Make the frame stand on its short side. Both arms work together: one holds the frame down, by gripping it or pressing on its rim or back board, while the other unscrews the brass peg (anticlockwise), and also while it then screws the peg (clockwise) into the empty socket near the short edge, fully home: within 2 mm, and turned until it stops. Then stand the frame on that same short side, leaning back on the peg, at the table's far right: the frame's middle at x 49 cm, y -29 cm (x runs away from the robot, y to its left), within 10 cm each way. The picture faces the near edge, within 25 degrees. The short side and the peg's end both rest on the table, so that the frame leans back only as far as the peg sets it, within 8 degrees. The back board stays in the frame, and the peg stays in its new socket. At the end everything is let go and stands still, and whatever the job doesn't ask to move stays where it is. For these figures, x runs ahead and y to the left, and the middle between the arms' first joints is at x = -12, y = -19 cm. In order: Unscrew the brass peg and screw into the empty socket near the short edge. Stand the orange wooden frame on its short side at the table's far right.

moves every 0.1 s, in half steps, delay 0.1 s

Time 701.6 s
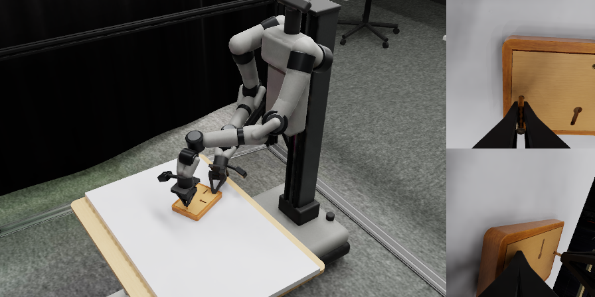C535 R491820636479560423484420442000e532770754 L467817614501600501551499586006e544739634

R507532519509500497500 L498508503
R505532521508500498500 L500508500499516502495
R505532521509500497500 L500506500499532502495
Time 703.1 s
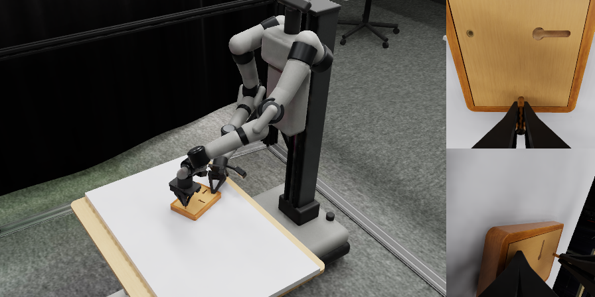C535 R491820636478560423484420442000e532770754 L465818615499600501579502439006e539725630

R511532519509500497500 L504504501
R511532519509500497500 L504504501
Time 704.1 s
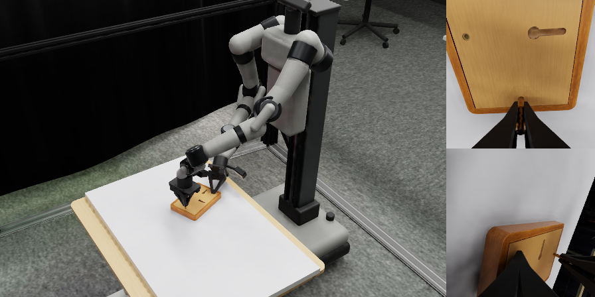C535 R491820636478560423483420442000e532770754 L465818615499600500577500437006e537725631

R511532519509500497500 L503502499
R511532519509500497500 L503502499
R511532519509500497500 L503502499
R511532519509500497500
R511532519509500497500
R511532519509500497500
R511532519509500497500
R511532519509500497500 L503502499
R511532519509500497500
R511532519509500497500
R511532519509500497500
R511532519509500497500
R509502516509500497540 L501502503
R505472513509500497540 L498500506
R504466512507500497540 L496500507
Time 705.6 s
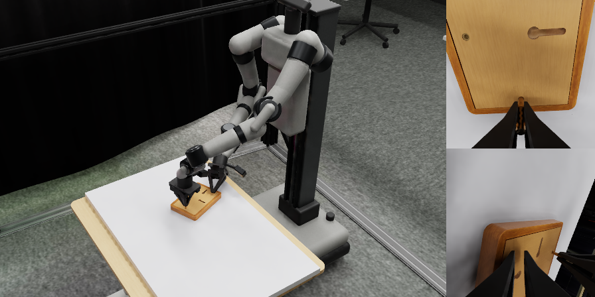C535 R490818636478562425483422440019e532770755 L466818615500600500578500437006e537725631

R513464528496498499521 L495490504
R523460544488494499508 L496482502
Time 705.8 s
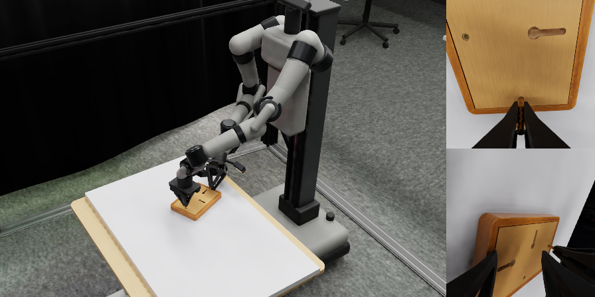C535 R490814638478563425483422439046e532770758 L466818616500600500578500437006e537724631

R523478542491494499500 L494480501
R510480546487494501500 L491460496
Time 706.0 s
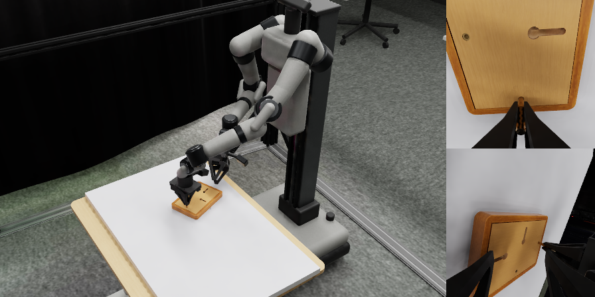C535 R493810642480560422484420442050e533768763 L467818617502600501578499437006e538724630

R511462548476492503500 L488442497498504503495
R506460555473490504500 L479420498498512506495
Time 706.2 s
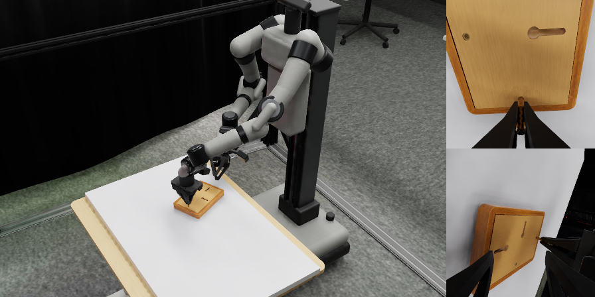C535 R493806646481554418486416448050e533766768 L468816617504600501577498437006e540723628

R507466551474488502500 L474410499499516509495
R496462541473488504500 L476408508500522507495
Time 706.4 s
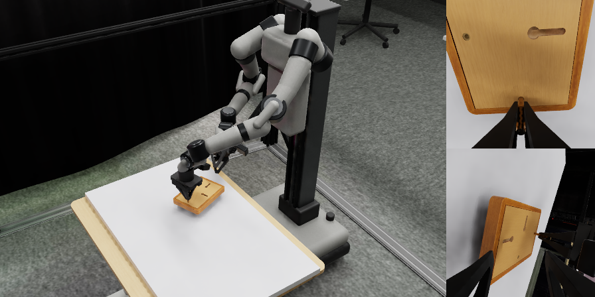C535 R494802651483545412489411456050e532763774 L468809617503600500575498434006e541721626

R491458535473488504500 L481408514499526504495
R482458527474488502500e462474528 L480406515498528506495
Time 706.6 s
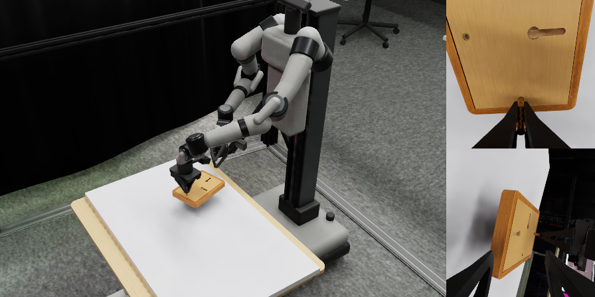C535 R493798655486536408492407465050e530761779 L467802618503600500570498429006e542717624

R477458523474488502500e459478518 L478404519500528507495
R466456515474490507500 L481410518501528506495
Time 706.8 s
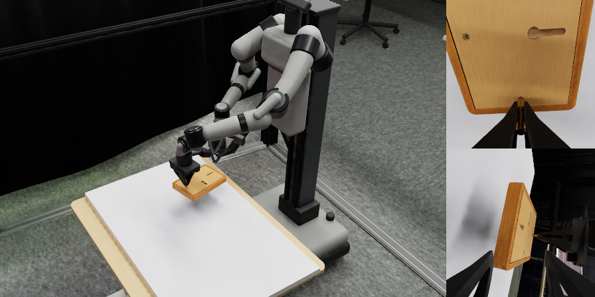C535 R492793657490526404494404474050e527759781 L466795620502600500564499423006e542713623

R459456511474490507500 L482414519499528504495
R461458505476490503500 L482420519499526504495
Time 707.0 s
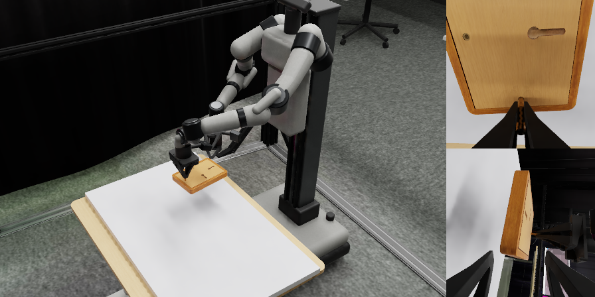C535 R488789659493517402497402483050e523757781 L466788621502600500556499417006e542710623

R453460502478492504500 L481424521501524506495
R469474499486496503500 L483450515501516506495
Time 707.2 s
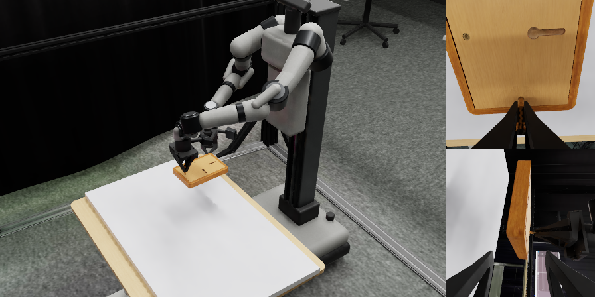C535 R485785660497509400498400491050e520757780 L466781621503600500550498413006e541706623

R485488497e504510491 L484472513501508506495
R497494498e511510495 L487484513501504506495
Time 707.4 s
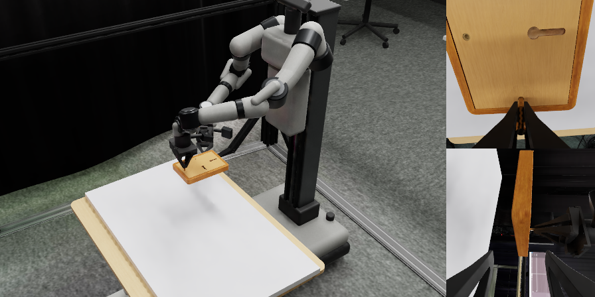C535 R482784660498506400499400494050e518757779 L466779622502600499547498412006e541705623

L488484511
L488486511
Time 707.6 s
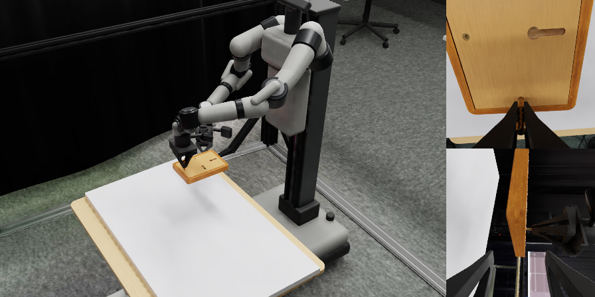C535 R481783659498505400499400495050e519758779 L466778622502600500546499411006e541705623

L488486511
L490486508
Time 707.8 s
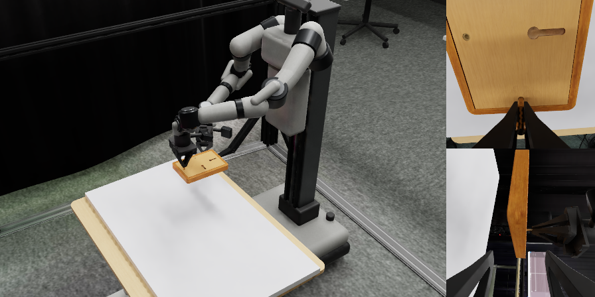C535 R482783659498505400499400495050e520758779 L465778623502600500546499411006e541705623

L492490504
L496496502
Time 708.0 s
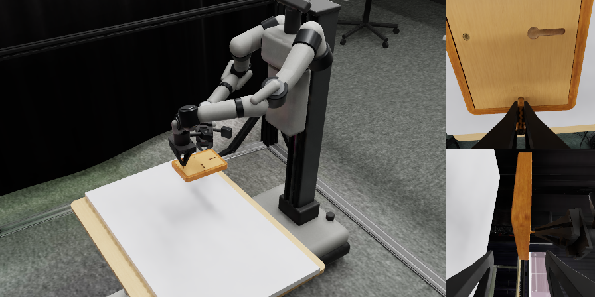C535 R482783659498505400499400495050e520758779 L465777623501600499545499411006e541704623

hold
hold
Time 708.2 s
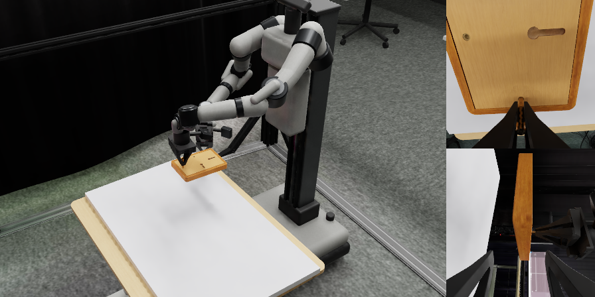C535 R482783659498505400499400495050e520758779 L464777623500600500545499411006e541704623

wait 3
R497502483497502501500e500510483
R491504438493500500500e493530442
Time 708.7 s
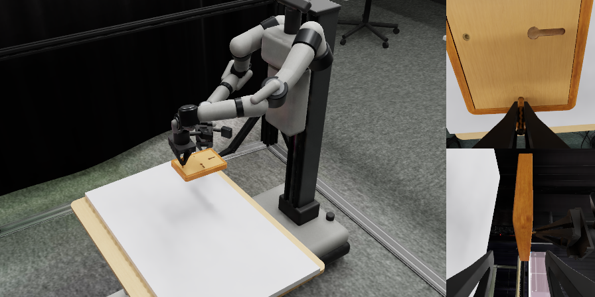C535 R482783659498505400499400495050e520758779 L464777623500600500545500411006e541704623

R497498394489496502500e483540404
R504480397487494505500e480530412
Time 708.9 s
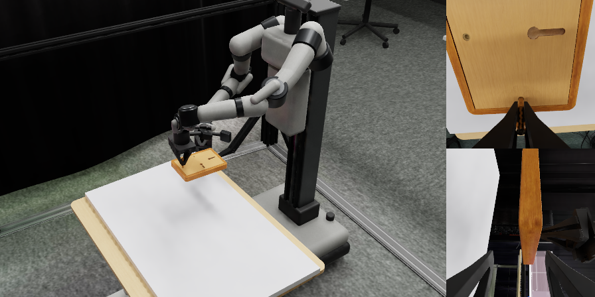C535 R481785652497504400498400496050e519761772 L464777623500600500545500411006e541704623

R501476445491496506500e487512455
R497490486
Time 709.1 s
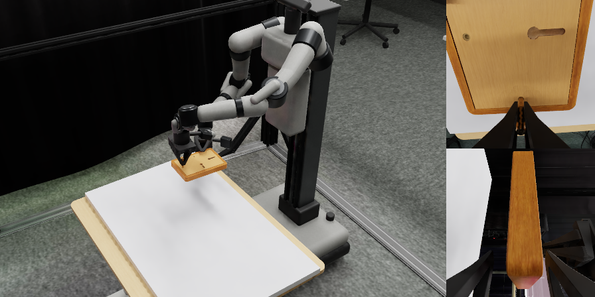C535 R481782643499499400500400501050e518764764 L464777623500600500545500411006e541704623

R502504501
R503504499
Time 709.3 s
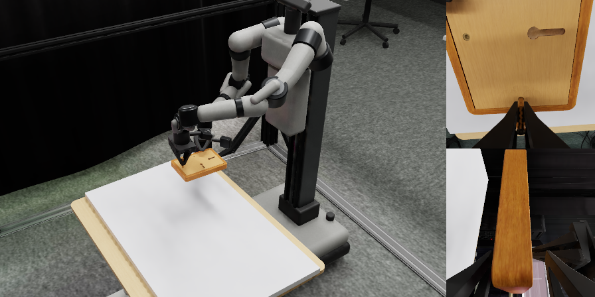C535 R481782642499498400500400502050e518764763 L464777623500600500545500411006e541704623

R503504499
hold
hold
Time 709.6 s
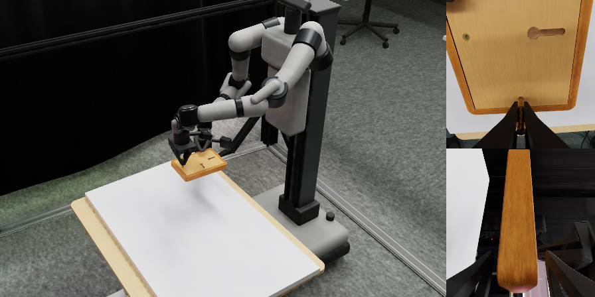C535 R481782642499499400501400501050e518764763 L464777623500600500545500411006e541704623

hold
R500500500500500500460
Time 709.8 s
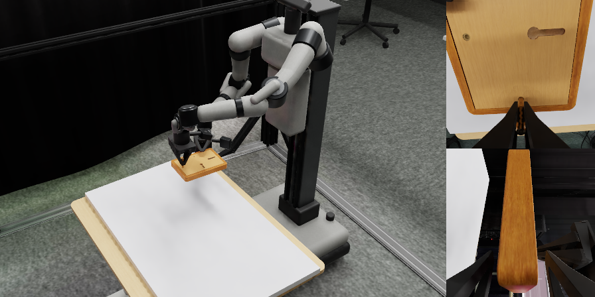C535 R481782642499498400501400502050e518764763 L464777623500600500545500411006e541704623

R500500500500500500460
R500500500500500500465
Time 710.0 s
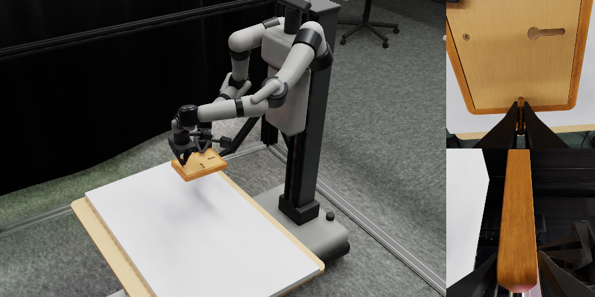C535 R481782642499498400501400502028e517764763 L464777623500600500545500411006e541704623

R500500500500500500481
R500498500500500500481
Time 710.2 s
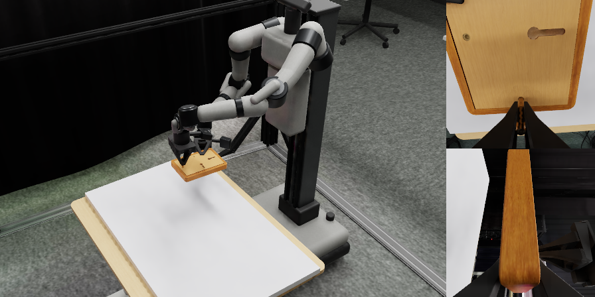C535 R481782642499499400501400501020e517764763 L464777623500600500545500411006e541704623

R500500500500500500481
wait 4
L500500500500500500540
L500500500500500500540
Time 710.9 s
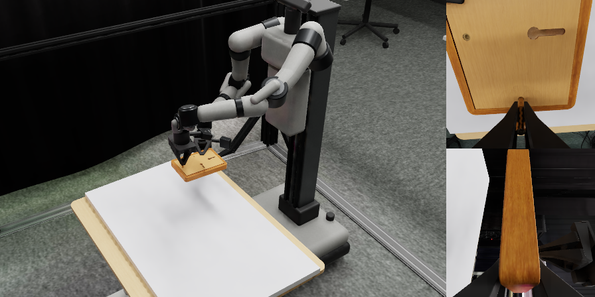C535 R481783642499499400501400501020e517764763 L464777623500600500545500411010e541704623

L500500500500500500530
R501494498 L500500500500500500510
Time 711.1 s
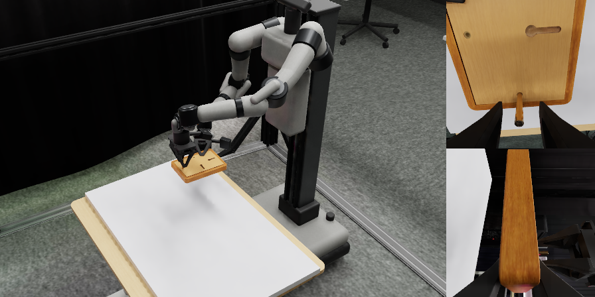C535 R481784643500500400501400500020e517764763 L464777623500600500545500411040e541704623

R501492498
R499492497
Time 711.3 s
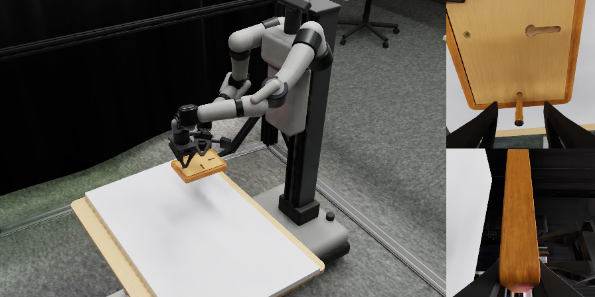C535 R481784643500500400501400500020e517764763 L464777623500600500545500411044e541704623

R501496498
L500486500
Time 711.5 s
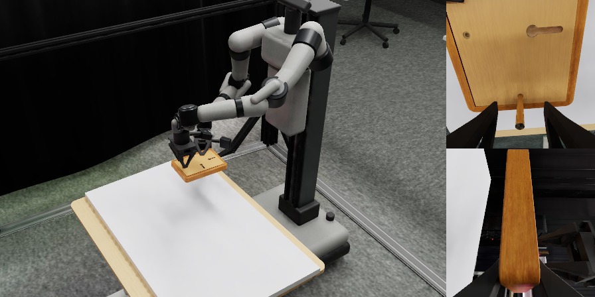C535 R481783643500499400501400501020e517764763 L464777623500600500545500411044e541704623

L500470500
R491500499505500489490 L501462498
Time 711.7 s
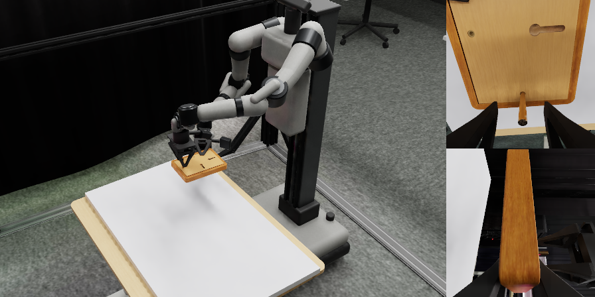C535 R481783643500499400501400501020e517764763 L463775624499600501545501411044e541703623

R483502500509502480490e509506497 L506468492
R474500502512502472490e504504498 L509470490
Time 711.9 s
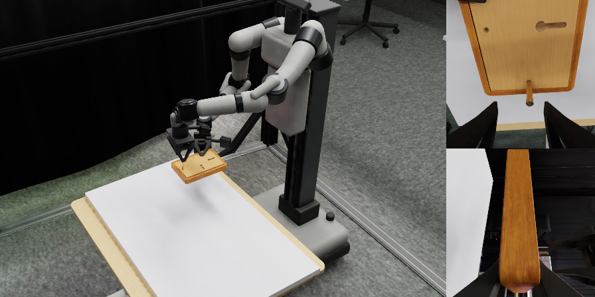C535 R481784642500502400496400498020e517764763 L463770625498600502544502410044e541700623

R464498503512504467490 L508468491
R469502503515502467490 L512474486
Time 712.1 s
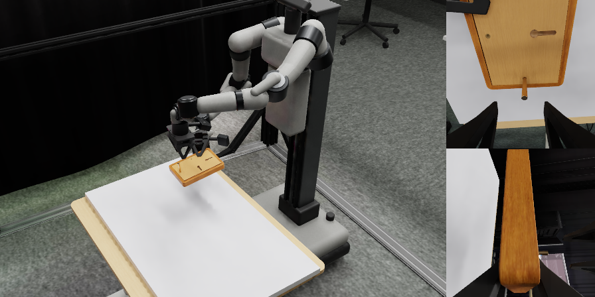C535 R478784642499507400484402493020e518765763 L463767625499600502545502410044e541698623

R463502504517502468490 L515484481
R461502505517504468490 L522490478
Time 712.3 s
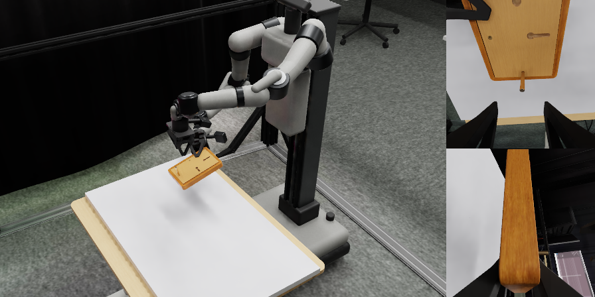C535 R476784642501513401472405488020e516764763 L463764624498600501545502411044e542696623

R459502506517504468490 L525488478
R461502505517504468490 L525484478
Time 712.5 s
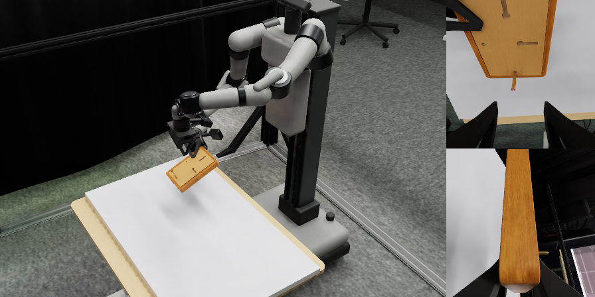C535 R474785642502517402463409483020e515763763 L464763623498600501545502411044e543695622

R461502505517502468490 L526482476
R461502505517502468490 L526484476
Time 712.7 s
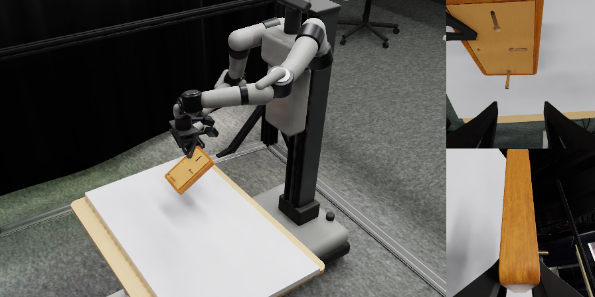C535 R470785642504525403449417477020e512762764 L466760622498600501545502411044e545693621

R458502505518504469490 L526484476
R458502505517504468490 L525484478
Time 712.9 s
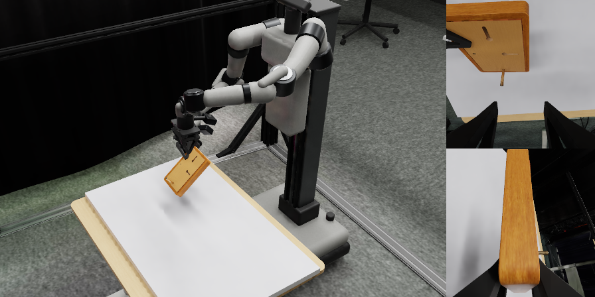C535 R468786643507530405439426472020e510761763 L468758620498600501545502411044e546692620

R459500506517504468490 L525484478
R461500505517504468490 L525484478
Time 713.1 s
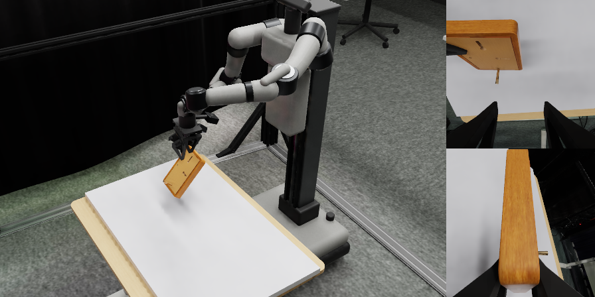C535 R464787643509535407430436469020e507760762 L470756618498600501545502411044e548690619

R462498503517502468490 L526484476
R459498504517502468490 L523488480
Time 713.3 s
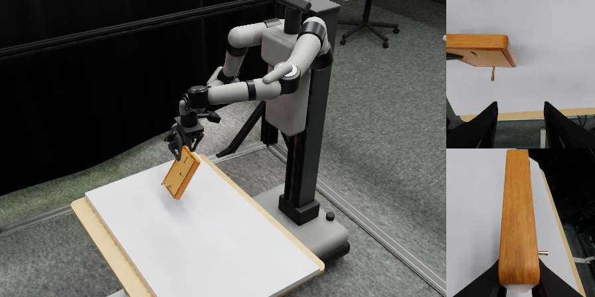C535 R461788643513540409423447465020e505758761 L472754617498600501545502411044e549689619

R460494502514504468490 L519490482
R460492502514504468490 L514498490
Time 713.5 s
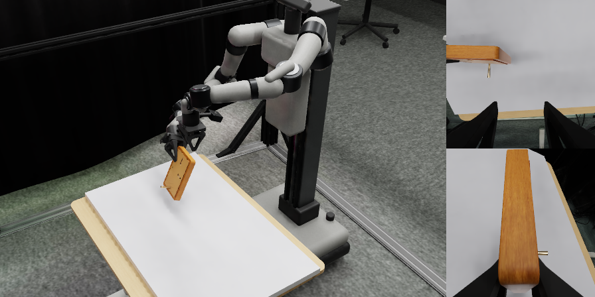C535 R459788644517544412418456463020e503757760 L473753616498600501545502411044e550688618

R463494501515504467490 L510502492
R460494502515504467490 L509506494
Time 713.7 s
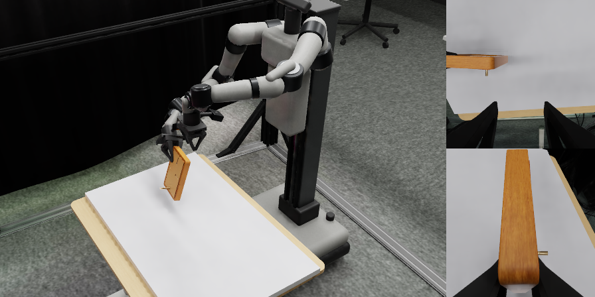C535 R455789644522547415412472462020e500756757 L474752615498600501545502411044e551687618

R461492500515502467490 L509506494
R461492500515502467490 L508504496
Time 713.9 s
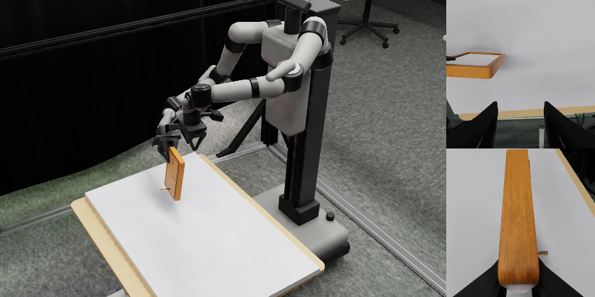C535 R452790645528549418409486461020e497754754 L474752615498600501545502411044e551687618

R460488499514504468490 L508504496
R460488499514504468490 L505504496
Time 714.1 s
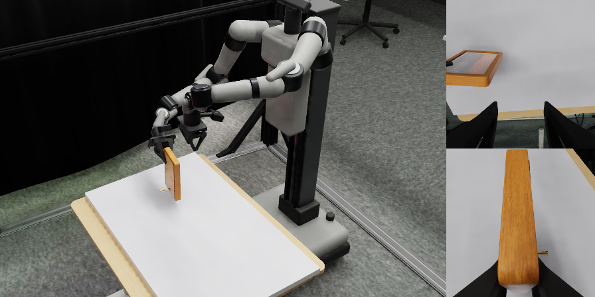C535 R449790645533551421408500461020e493752751 L474752615499600501545501411044e551687618

R462488499512502467490 L502502497
R462488499513502466490
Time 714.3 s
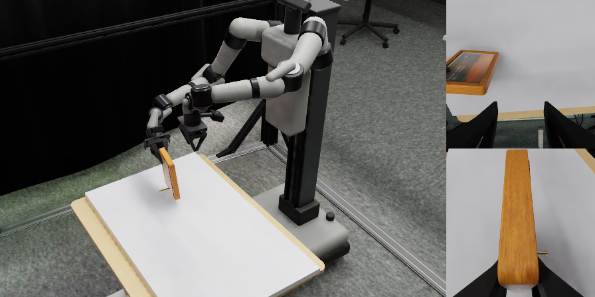C535 R446790645538552423408513463020e490749747 L474753615499600500545501411044e551687618

R462490499514504468490
R472486495508502481490
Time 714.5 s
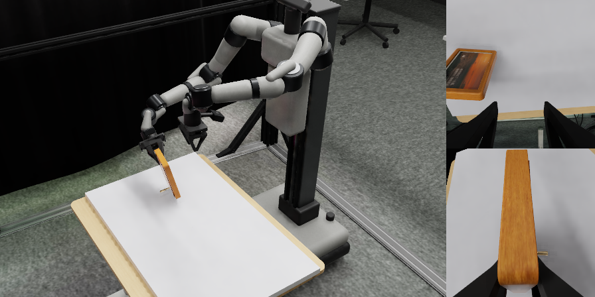C535 R443791645544551426410527465020e487746742 L474753615499600500545500411044e551687618

R477488494501500491490
R479498498
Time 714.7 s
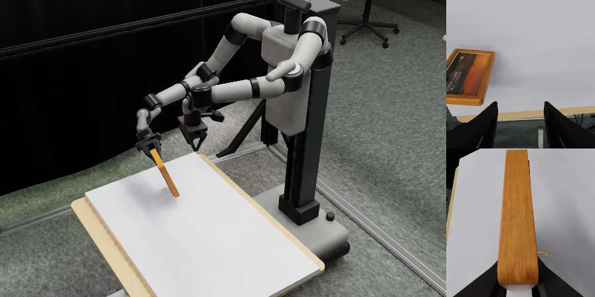C535 R441790645547550427412533466020e485743738 L474753614499600500545500411044e551687618

R477504502499502497490
R482502502501502496490
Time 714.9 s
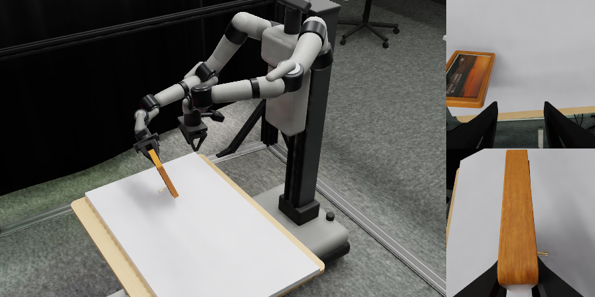C535 R439791645547550427412534466020e484742736 L474753614499600500545500411044e551687618

R484496499
R484492499
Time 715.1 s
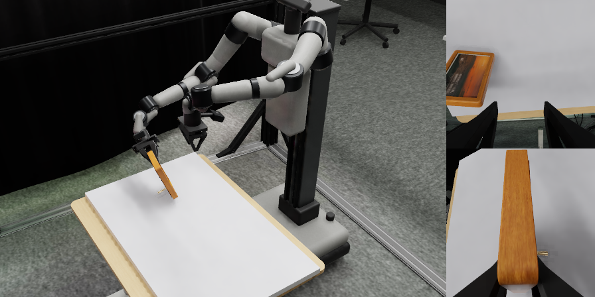C535 R438793645547550427413536467020e484741734 L474753614499600500545500411044e551687618

R484494502501500498490e485474487
R484498502e486472486
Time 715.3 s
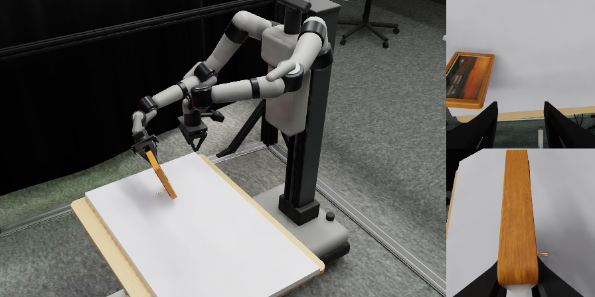C535 R437792645548549427413536467020e483740733 L474753614499600500545500411044e551687618

R486494500
R492494497
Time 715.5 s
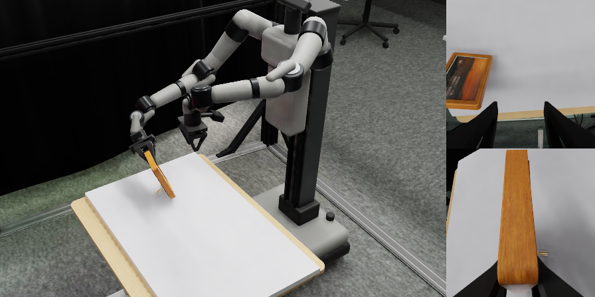C535 R436793645548550428413537468020e482738732 L475753614499600500545500411044e551687618

R498496499
R496496502
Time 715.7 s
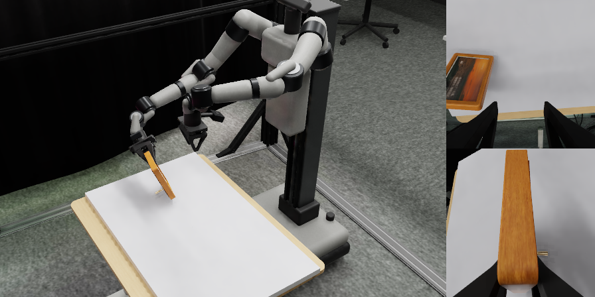C535 R436793644548550428413537468020e482737731 L475753614499600500545500411044e551687618

R495496504
R495496504
R496496502
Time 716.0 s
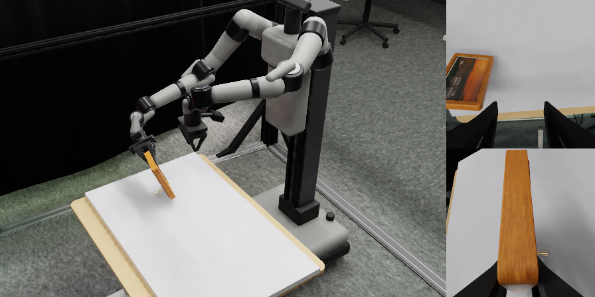C535 R436793644548550428413537468020e482737731 L475753614499600500545500411044e551687618

R496498502
R498500503
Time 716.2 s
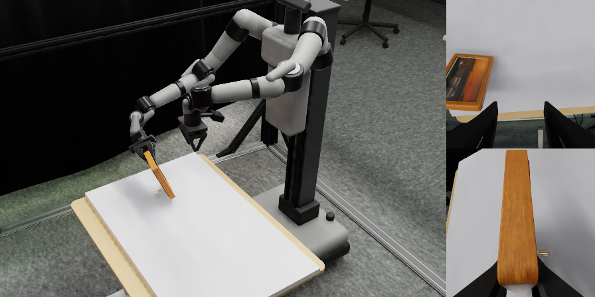C535 R436792644548550428413537467020e482737731 L475753614499600500545500411044e551687618

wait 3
R500504500
R500508500
